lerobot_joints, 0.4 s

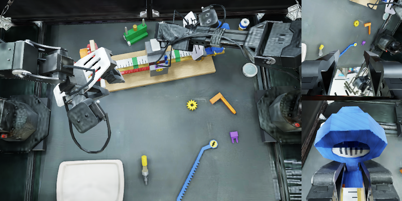R joints -26 31 -8 -32 115 147, 239 -213 144, 14 -85 -51, -99 -15 -2, 18. L joints -1 -16 1 4 73 65, 16 94 351, 5 -51 -86, 38 -78 49, 43. Camera -171 13 885, 27 -1 -96, -3 -100 0
{"right_j1.pos": -26.3, "right_j2.pos": 31.1, "right_j3.pos": -7.7, "right_j4.pos": -32.3, "right_j5.pos": 115.2, "right_j6.pos": 147.3, "right_grip.pos": 28, "left_j1.pos": -0.7, "left_j2.pos": -15.9, "left_j3.pos": 1.4, "left_j4.pos": 4.2, "left_j5.pos": 72.6, "left_j6.pos": 64.8, "left_grip.pos": 67}

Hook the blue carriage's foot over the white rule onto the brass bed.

{"right_j1.pos": -26.3, "right_j2.pos": 33.5, "right_j3.pos": -7.2, "right_j4.pos": -31.7, "right_j5.pos": 113.8, "right_j6.pos": 148.2, "right_grip.pos": 0, "left_j1.pos": -0.7, "left_j2.pos": -15.9, "left_j3.pos": 1.4, "left_j4.pos": 4.2, "left_j5.pos": 72.6, "left_j6.pos": 64.8, "left_grip.pos": 68}
